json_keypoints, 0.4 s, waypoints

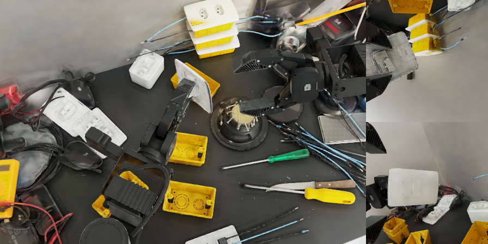R 457 -111 232, 26 94 -21, -38 -10 -92, 97. L 504 -35 202, 73 -68 -7, 2 -9 100, 45. Camera 164 91 865, 38 -13 -92, -33 -94 0
{"right": {"points": [426.2, -224.0, 257.1, 479.4, -105.1, 285.9, 434.8, -116.5, 178.6]}, "left": {"points": [416.6, 46.9, 210.2, 504.6, -37.7, 234.1, 503.5, -32.1, 169.4]}}

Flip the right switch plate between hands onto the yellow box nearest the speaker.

{"right": {"points": [427.0, -218.6, 255.9, 482.1, -100.2, 284.3, 434.7, -110.8, 177.3]}, "left": {"points": [412.5, 43.9, 203.9, 499.0, -39.2, 226.3, 499.5, -39.0, 182.5]}}
